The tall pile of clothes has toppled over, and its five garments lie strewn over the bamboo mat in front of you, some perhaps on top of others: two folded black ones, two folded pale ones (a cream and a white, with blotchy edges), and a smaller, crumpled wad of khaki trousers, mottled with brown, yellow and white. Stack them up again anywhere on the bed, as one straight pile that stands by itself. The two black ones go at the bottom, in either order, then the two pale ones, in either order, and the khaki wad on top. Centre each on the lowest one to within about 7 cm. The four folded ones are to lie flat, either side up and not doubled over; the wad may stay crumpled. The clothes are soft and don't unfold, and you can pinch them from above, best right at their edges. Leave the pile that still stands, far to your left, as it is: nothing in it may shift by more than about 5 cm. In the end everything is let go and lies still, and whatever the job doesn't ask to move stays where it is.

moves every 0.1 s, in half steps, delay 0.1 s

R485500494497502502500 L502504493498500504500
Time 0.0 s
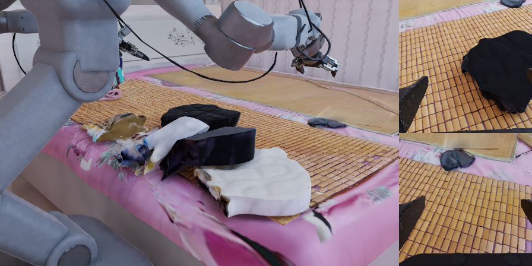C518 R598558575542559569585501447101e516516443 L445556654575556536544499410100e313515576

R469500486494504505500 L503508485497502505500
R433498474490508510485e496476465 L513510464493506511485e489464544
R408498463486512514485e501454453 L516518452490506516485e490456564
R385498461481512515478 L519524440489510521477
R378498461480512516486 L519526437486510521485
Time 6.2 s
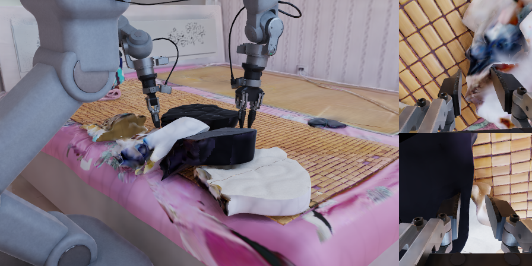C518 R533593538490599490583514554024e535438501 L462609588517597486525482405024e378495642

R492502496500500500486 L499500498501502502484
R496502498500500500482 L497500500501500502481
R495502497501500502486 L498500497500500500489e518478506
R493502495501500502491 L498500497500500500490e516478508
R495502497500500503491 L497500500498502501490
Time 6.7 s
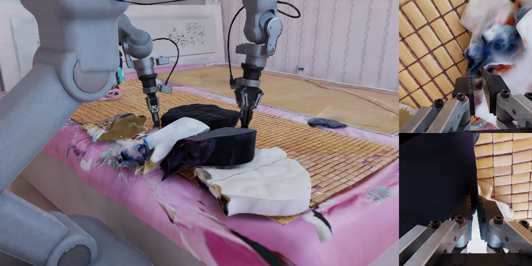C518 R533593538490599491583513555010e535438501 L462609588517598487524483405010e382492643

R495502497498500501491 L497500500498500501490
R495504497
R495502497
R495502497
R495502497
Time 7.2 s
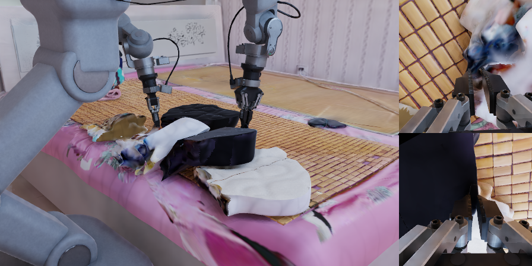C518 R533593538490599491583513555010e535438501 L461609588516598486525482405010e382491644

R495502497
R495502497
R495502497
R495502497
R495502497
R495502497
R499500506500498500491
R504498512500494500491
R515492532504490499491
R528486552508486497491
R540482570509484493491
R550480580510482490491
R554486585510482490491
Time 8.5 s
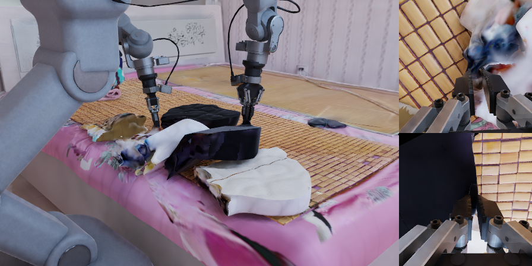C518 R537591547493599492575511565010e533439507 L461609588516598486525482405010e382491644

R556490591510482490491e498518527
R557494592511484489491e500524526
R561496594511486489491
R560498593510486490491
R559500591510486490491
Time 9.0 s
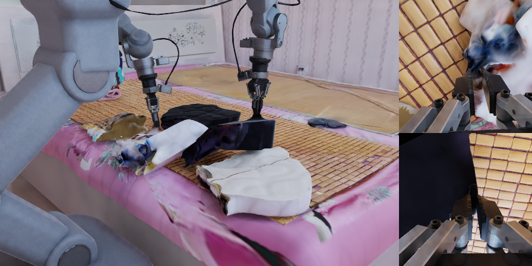C518 R548591567500600499565501576010e532444515 L461609588516598486525482405010e382491644

R561504587510490487491
R561508584509492488491e502548522
R562512579509494488491e505558516
R566516578511500489491
R568520571511502489491
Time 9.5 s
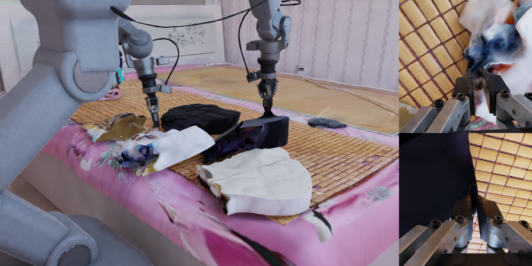C518 R561595586509599506559490581010e531456522 L461609588516598486525482405010e382491644

R570522567511504489491
R580524554511510489491
R585526543513514490491e501576502
R590524523514520489491e507572487
R591524509515528490491
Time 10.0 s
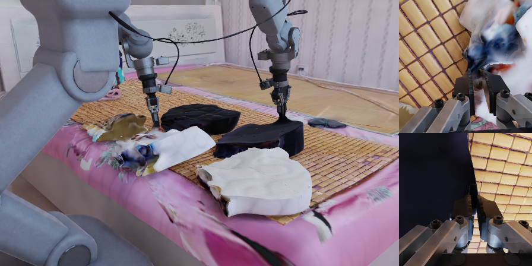C518 R578604597517598513564479574010e530471526 L461609588516598486525482405010e382491644

R585518492515528493491
R579512481513528494491
R569506474511524494491
R559504474509520495491
R541504478506516498491
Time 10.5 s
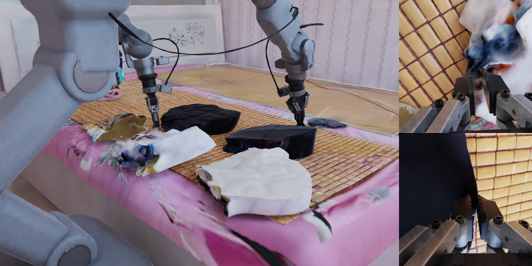C518 R593608594523595520577469557010e532481522 L461609588516598486525482405010e382491644

R532502480503512498491
R522500483500506497491
R519500482
R518500484
R518500484
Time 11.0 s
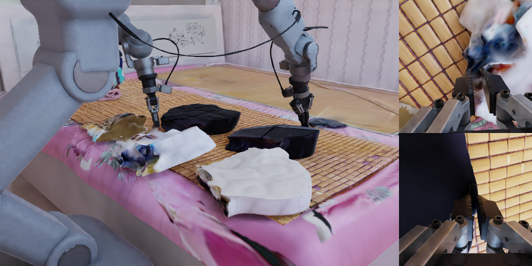C518 R595608594524595522579468553010e532482520 L461609588516598486525482405010e382491644

R518498484
R518498484
R514500486
R514500486
R513500487
R510500490
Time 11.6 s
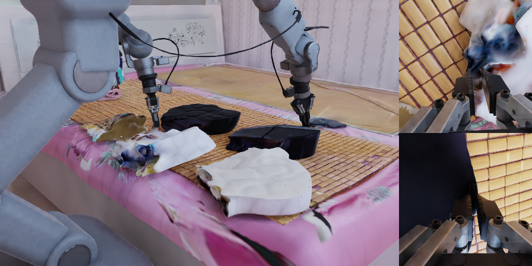C518 R596608593524595521579468553010e532482520 L461609588516598486525482405010e382491644

R508500491
R508500491
R507500492
R505500493
R505500493
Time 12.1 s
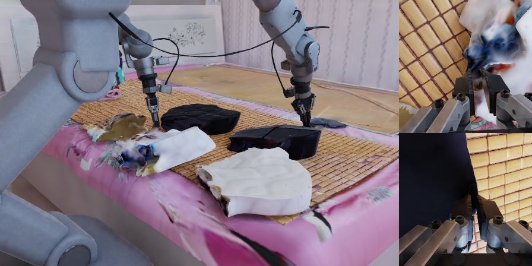C518 R596608592525595521579468552010e532482520 L461609588516598486525482405010e382491644

R505500496
R505500496
R505500496
hold
hold
hold
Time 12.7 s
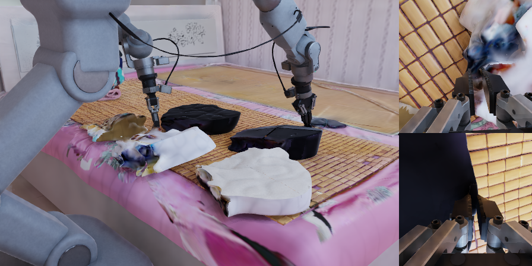C518 R597608592525595520579468552010e532483520 L461609588516598486525482405010e382490644

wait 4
L500498500500500500514
L500498500500500500508
L499480498500500500516
L496464498500500500510e502466509
L504440502500504497507e499450511
L508424507502508496500
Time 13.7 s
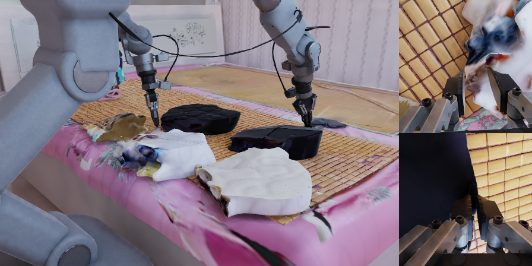C518 R597608591525595520579468552010e532483520 L461602588516598486524482405027e384487645

L536440497505520493500
L567460488509530488500
L590480482510540484507
L598490482512544486507e603468495
L602496481512546486509e614460489
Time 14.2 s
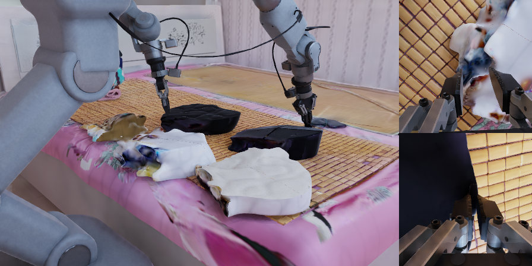C518 R597608591525595520579468552010e532483520 L476593583521597486494487401032e394480645

L601496489513546484505
L595500491514544486506
L597500484513544484500
L599502483512544486500e601458464
L598506486512544486500e605448456
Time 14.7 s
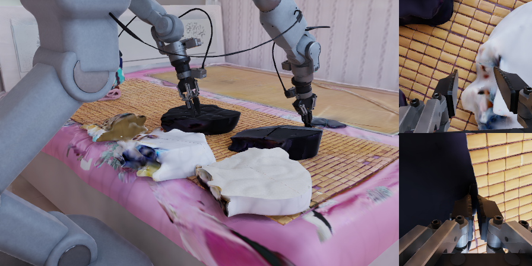C518 R597608591525595520579468552010e532483520 L501593576528595484452500412040e419474639

L602506494516546485500
L597508494514544486500
L587506490510538487500
L576504496510530490500
L551504500507520492500
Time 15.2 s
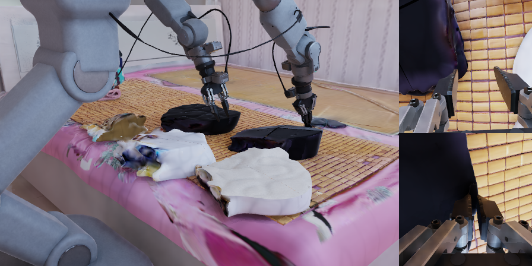C518 R597608591525595520579468552010e532483520 L522595572533593482424514437040e438468629

L534500501505512493500
L514502504503506498500
L506500501e497510502
L502498503e494510505
hold
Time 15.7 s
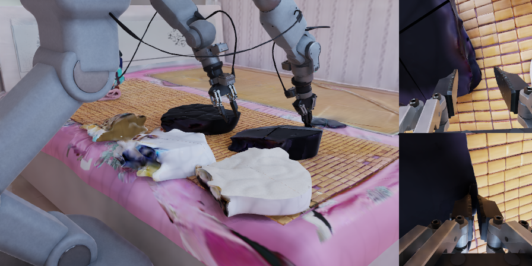C518 R597608591525595520579468552010e532483520 L527595572534592482421518442040e442469626

hold
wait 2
L508516497500496500500
L516530495498494501500
L524552489497492502500
L534564488496492501500e513578477
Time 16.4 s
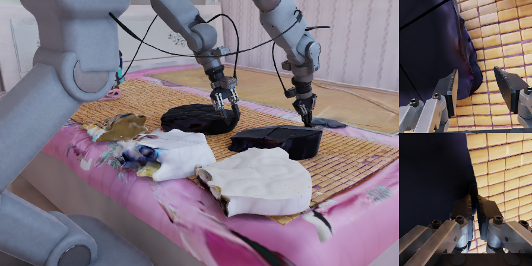C518 R597608591525595520579468552010e532483520 L529600571534592482423517439040e443474624

L529558488496494501500e506576482
L519546492496494501500
L516530495500498500496
L512522496
L505510496500500500482e496522498
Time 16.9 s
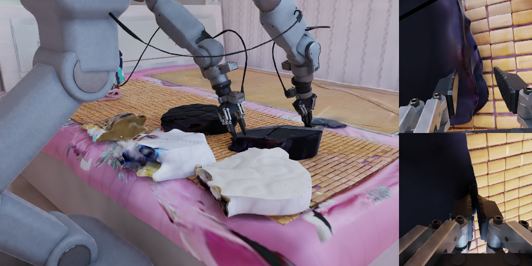C518 R597608591525595520579468552010e532483520 L534610570534592482425515436037e445485620

L503506495499500498484e491522502
L501504492497500500477
L498500491499500498481e492512503
L499498496500500500477
L502500496500500500480
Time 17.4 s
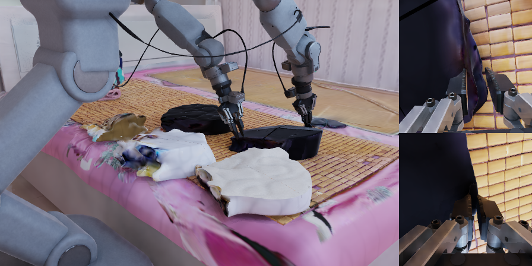C518 R597608591525595520579468552010e532483520 L533610569533592481424514436010e444487621

L508498504500498497490
L508498504500498497491
L508498504500500497491
L508498504
L508498504
L508498504
L508498504
L508498504
L508498504
L508498504
L508498504
L508498504
L508498504
R496490501 L508488507
R492482503 L509478508
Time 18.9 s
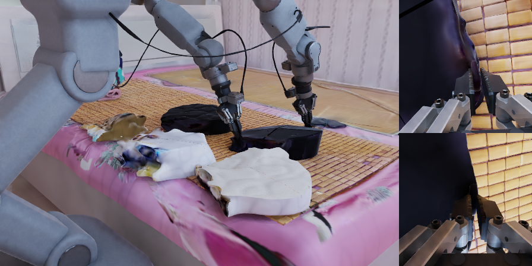C518 R597608591526594520579467552010e533480519 L533610569533592481424514436010e443486622

R484458505 L507454512
R479438512 L506434518
R473412524505504503491 L501412524503508498491
R474396531509510505491 L490400520503516500491
R467388542512516509491 L481392525502522499491e469422535
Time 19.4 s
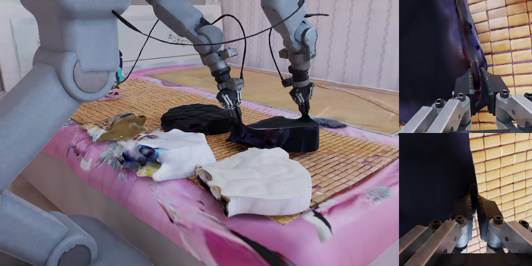C518 R593593591525595519582469548010e536469514 L532594574532593480421514440010e439476627

R460388552516518510491 L474392531502526499491e459422535
R440416563516516510491e506460472 L456420547499526498491
R430444563515514509491e504478482 L449446558499524498491
R409472572513510510491 L429478581500520500490
R408482570512510509491 L426488587500520500490
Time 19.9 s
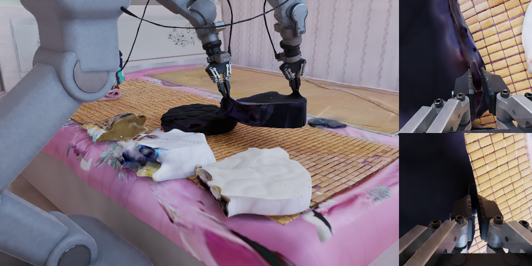C518 R582578600522595523591471529010e537459509 L519579589527593475411515458010e426462636

R405486570513510510491 L422492592500518500490e417492537
R404490568512510509491 L423494593500518500490e416502536
R407490566512510509491e488488530 L427494591500516500490
R407490566512510509491e484484535 L426496594500516500490
R413486564511508507491 L426492594500518500490
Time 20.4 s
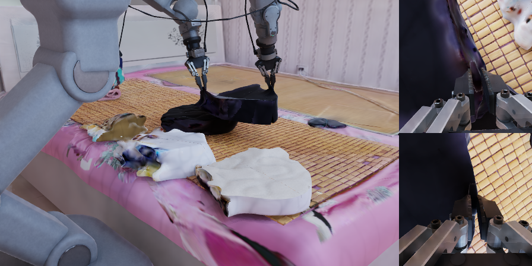C518 R561577613519594529596476515010e536460512 L498578614522593471405514473010e407459643

R413486564511510507491 L427494598502518499490e431508516
R413488564511510507491 L427496598502516499490e431516513
R414490562511510507491e483494539 L427498595500514500490
R423492558509508505491e476486547 L433500586501510502490
R435490559507504502491 L438502577501508502490
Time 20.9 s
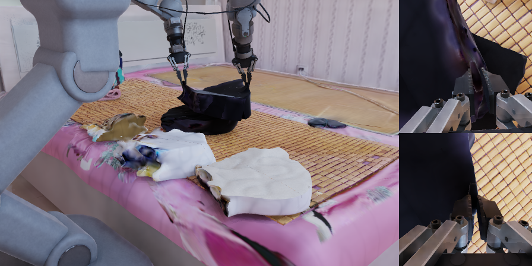C518 R541577626517593533598481503010e533461520 L479578637517594469402514487010e392460646

R450494552 L449504561
R457500552 L454508552500500503490e470520504
R471516538503500500491e473498544 L466524534e484528502
R485530527e477500539 L479538525
R507542512502500499491 L487550510500500503490
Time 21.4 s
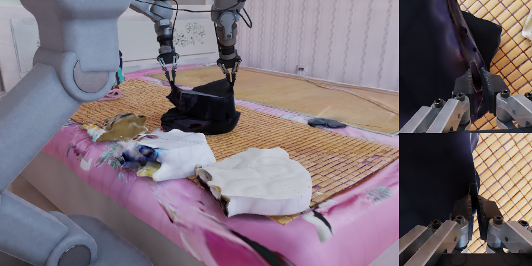C518 R530581635515593534598483502010e528463530 L469582648515594468401512489010e387464647

R509548508501502502491 L489558506
R510548503 L494556502500500503490
R503544500 L491548502
R496532501 L495532504500500503490
R494520502 L497520502e504524499
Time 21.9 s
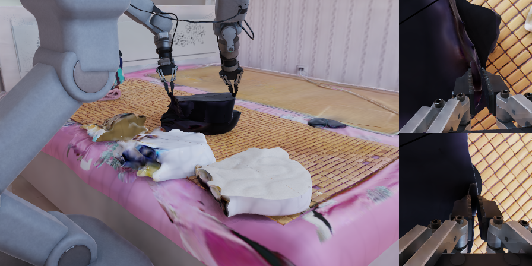C518 R534591636516592535598483501010e526468533 L468593649514594468401511489010e391470647

R492514499 L497512500e499518498
R490512497 L498510497
R491510495 L496508498
R491510495 L496508498
R491510495 L498508497
R489510493 L498508497
R489510493 L496508498
R491510495 L498508497
R491510495 L498508497
R489510493 L498506497
R489510493 L498506497
R489510493 L498508497
R489510493 L496508498
R489508493500498503514 L498506497501500502514
R489508493500498503509 L498504497501500502508
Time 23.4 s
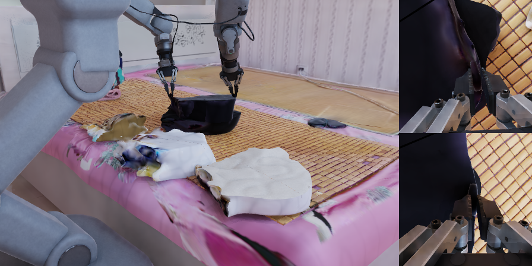C518 R534591637516592536598482501010e526468533 L468594650513594468401510489011e390471647

R487490490497498502517 L496488501501500502517
R482476486497498502512 L500470503500500500512
R480448480498502504509 L498442504500498500508
R480426478 L498424507500494500500
R471434457501514504500 L499438486498482501500e452480500
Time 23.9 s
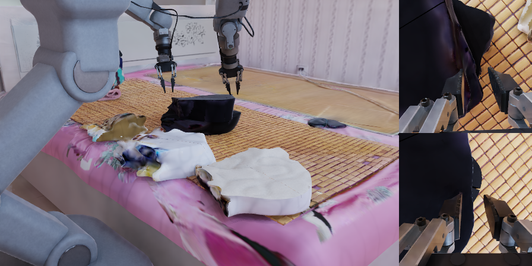C518 R532584631515593533599484500028e529463528 L466585650512594468401508487027e386468647

R461456428501524507500e523450451 L500462464498470504500e449490500
R443484402497528512500e522460447 L497484438495462507500
R447490394496532511500 L497492431495458507500
R446496390496536511506 L494494428497458505505
R442496391496536511506 L493496429496458508505
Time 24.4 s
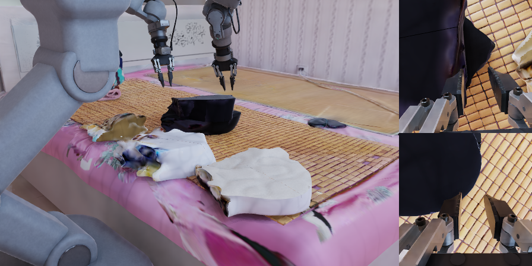C518 R524579606517595526595491469029e535455514 L465581639517594472412502452028e375466646

R440494392496534511507 L494496428495458507505
R443494392497534512500 L497496428495456507500e459518494
R446496392497534512505 L490500426495456509500e464522493
R447498391496534511500e521530423 L493502424495458507500
R447504391496536511500e518544420 L491506428495458507500
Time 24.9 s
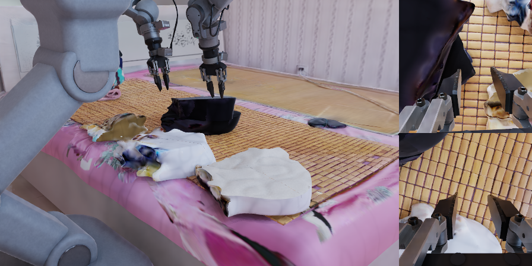C518 R513579577516597516580497439037e540456497 L464581623522595477441494420033e368467645

R442508391497536512500 L489510427495458509500
R443510392497536512500 L491512428496458508500e539450507
R446512390497536512500e504546415 L486516434499460511500
R449518387494536512500e499556409 L482520438499460511500
R445520391496536514500 L485522436497460510500
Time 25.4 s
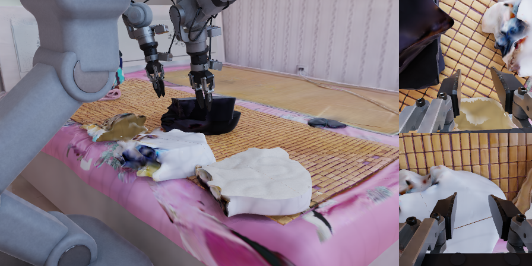C518 R502583548511599507554500416038e541466476 L463585607523596484480488403033e371465646

R447518394497534512500 L486522427495458509500e535516506
R449518390496536511500 L493522427495458507500e548510506
R456516405497532510500e476534412 L489520440498466507500
R461512421497526510500e473530414 L486518447496472508500
R474508447498518507500 L493512462497482505500
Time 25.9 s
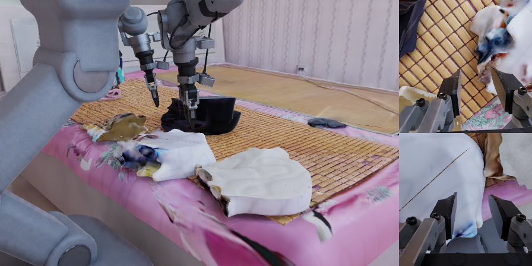C518 R492588522503600502526501403038e538473456 L460590593521597489517485403033e379469647

R485504471500510503500 L499506476498490501500
R493500491 L500502490e516494500
R496498498 L499500493e513490500
R501498504
R501498504
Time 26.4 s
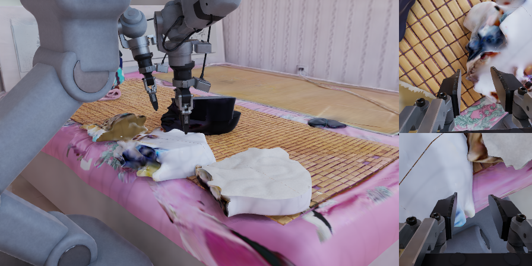C518 R489588518502600501522501402038e536475450 L460591590521597489522484404033e383471647

R501498504
R501498504
R501498504
R501500504
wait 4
R501516502 L502516499
R501534502 L503534495
R502560496 L505560493500498503500
R501576494 L505576491
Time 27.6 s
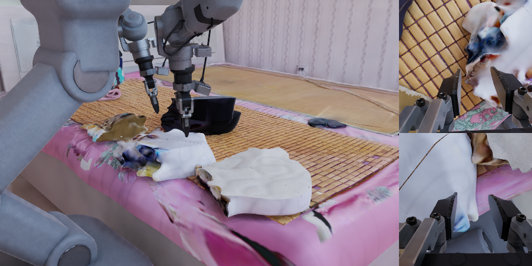C518 R490594520502600503522503402038e536478452 L462596589521597489522484404033e386474647

R502568493 L505570496
R501552492e497532505 L500556497
R501536494e494526499 L502538499
R499528496 L502528499e505528496
R500514500500498500483 L502516499501500502486e499520496
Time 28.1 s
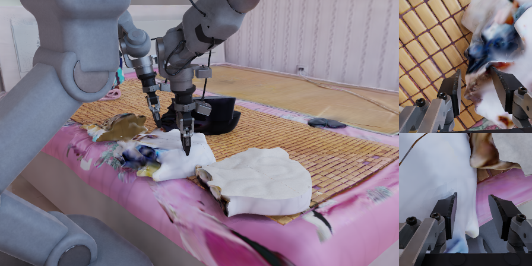C518 R491606519503600502521501402038e537484456 L463608587520597489522484404033e392481646

R497508500501498502483 L500504497500500500486
R496504498498498501476 L499502498500500500480
R498504491496500501484 L500502503501500502486
R497504490497500500482 L500502503501500502483
R498502494500500500488 L499500498500500500489
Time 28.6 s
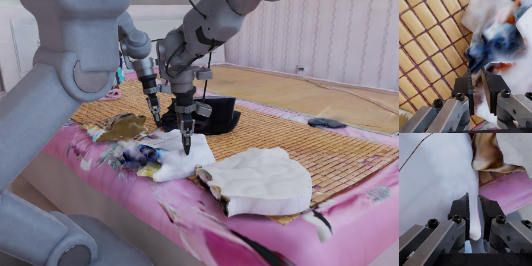C518 R491607520503600502522502403010e537485457 L463609587520597489522485404011e392483645

R496502495498500501491 L499500498500500500490
R498502497498500501491 L499500498500500500490
R498500497498500501491 L499500498500500500490
R496500498
R496500498
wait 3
R501492502501498502491 L502492499
R504482505503498500491 L503482498500496500490
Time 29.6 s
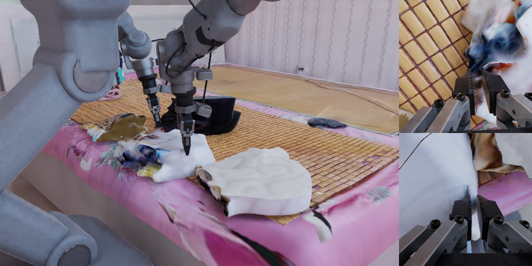C518 R491606520502600502523502403010e536483455 L463608587520597490522485404010e392482645

R514460514507494499491 L508458497500494500490
R524442524509492498491 L514440499500492497490
R536420536513490497491 L521418501500488497490
R544406539516488498491 L525406506502486496490
R554392539519488495491 L529388511503486495490e465472504
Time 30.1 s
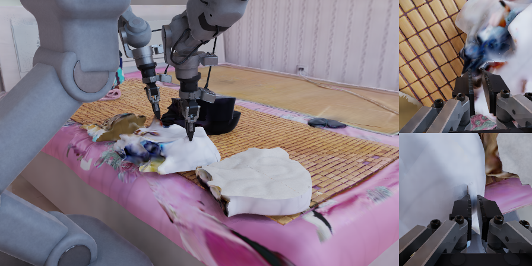C518 R495592524500600508531508405010e533476445 L464594586519598491531485406010e389477646

R556382542521486494491 L527380512503484495490e460474504
R560376544521486494491 L529374511502482493490
R563374545522488493491e440484417 L530374512502482493490
R563384555522490493491e457494445 L531384524504486492490
R558394564521490494491 L530396535504488492490e469472499
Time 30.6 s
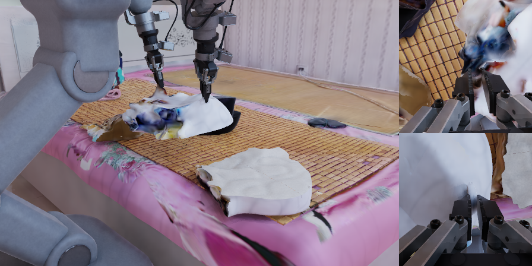C518 R506564532499597523544521412010e524468429 L467566589521598495545486412010e381469647

R550414583516492495491 L527424560502490493490e458486498
R548430597515496493491 L529446576501494494490
R539450617513500494491 L525474603502496496490
R534462631513504497491 L524488618
R526470640512502499490 L520500629
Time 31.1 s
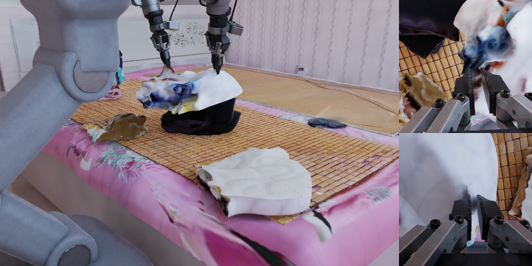C518 R513550555499595532547528417011e531467441 L472556609524597498548486413010e372464646

R528472639510502497490e549514617 L521502631503496498490
R527470641510504497490e539526614 L523502632
R525474638510504500490 L521502631
R525472638510504500490 L520502635502498499490
R526470640512504499490 L515498641507500499490
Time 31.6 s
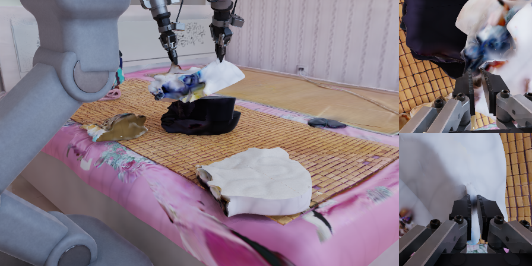C518 R517547587499593536547532418011e541470470 L477558640526597497548485413010e372455644

R524470637512504499490e504546602 L511498639508498501491
R526474627510504500490e496558595 L513500627e572432484
R527484609507506502490 L515502610e569452487
R531488591506504501490 L514500596
R529500566502504499490e488538553 L514508573
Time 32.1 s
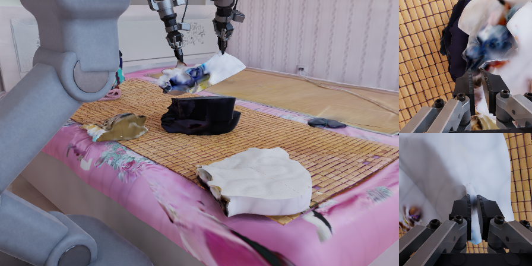C518 R520545614499592540546536419011e541477492 L480560667526597500548487413010e387439642

R527512550e487550541 L513520556
R516532530 L504540535e548500496
R516542513 L500550523e549498494
R514550504500502500490 L492556516
R511554501e487552503 L493558513
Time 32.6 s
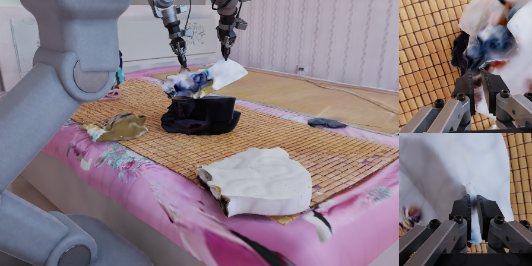C518 R523554620499592539546535418011e538486499 L482570673526597500548487413010e398441642

R513554500499500498490e486558501 L496558514
R510554500 L496558514e536524500
R506548501 L498550514e536518497
R505546496497500500490 L496542514
R503534495e490528503 L493534511
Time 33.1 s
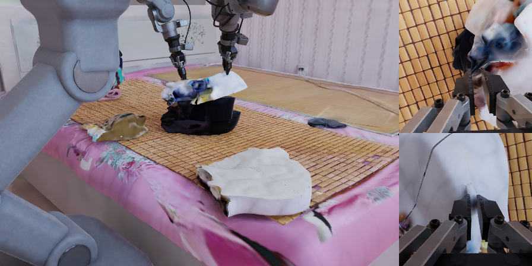C518 R525566621500592539546534418011e536495499 L483582674527596500548487413010e404446642

R498524497e490528503 L489530506
R494510499 L492520499e519502495
R497500502 L495516494e518498496
L495512491
L495512491
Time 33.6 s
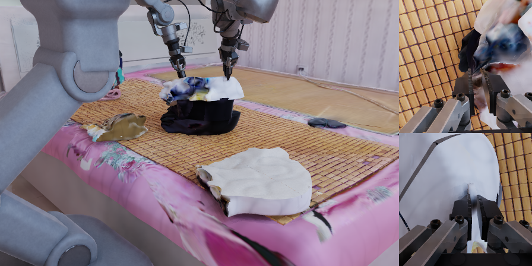C518 R525570620500593537546534418010e535498499 L482585677526596502549488413010e406447642

L495512491
L495512491
L495512491
L495512491
L495512491
L495512491
L495512491
L495512491
L495512491
R498498501500500500514 L495510491498500501514
R498498501500500500509 L495508491498500501508
R500480497500500500517 L494490489498500501516
R507462492500502500510 L493472485497502500511e501468492
R512436483500500497507 L488444481497502500508e490446487
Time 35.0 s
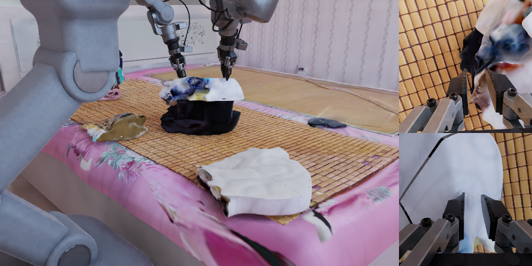C518 R523567619498593536546533418026e536497497 L481582676527596501549488413025e404444641

R515420473500498497500e511480476 L484424487
R529440444499488496500e515480448 L490426477502506499500
R540468418496480495500 L490444462502508499500
R551494394492478493500 L487462444500510500500
R550500389491474492500 L489466440500512497500e488450479
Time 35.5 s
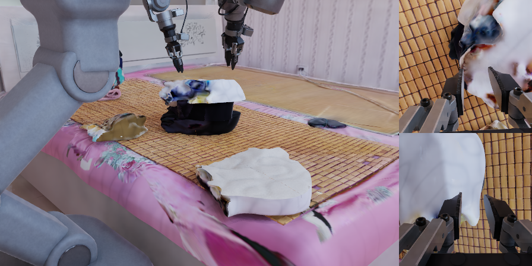C518 R529557603496594533559529424027e539489486 L478569666526596499544487411027e399432638

R551504384491472492500 L489466437502512496500e489448476
R551504384492472493500e513372410 L485468436502512499500
R552504382492474493500e509246440 L486468434502512499500
R564506365487470490500e483198475 L489470437502512499500
R579510338486468488500e453196502 L491472433500512497500
